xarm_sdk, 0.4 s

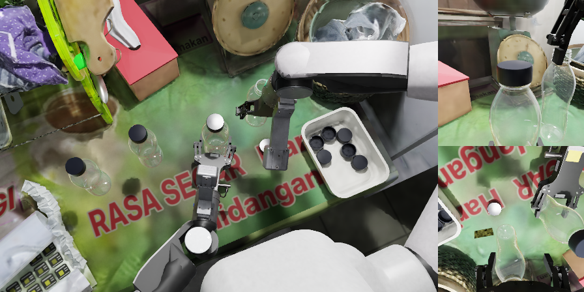R 382 -156 212, 14 8 -99, 44 89 13, 70. L 404 -58 86, 85 -49 -21, -50 -86 0, 62. Camera 113 58 1104, 26 -11 -96, -39 -92 0
right.set_servo_cartesian([382.1, -155.8, 211.6, 172.5, 4.9, 152.7])
right.set_gripper_position(842)
left.set_servo_cartesian([404.0, -57.6, 86.2, 179.1, -78.0, -29.3])
left.set_gripper_position(748)

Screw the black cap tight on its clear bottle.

right.set_servo_cartesian([368.2, -178.7, 92.5, 178.7, 2.0, 175.7])
right.set_gripper_position(846)
left.set_servo_cartesian([403.8, -57.7, 86.1, 179.1, -78.1, -29.5])
left.set_gripper_position(262)
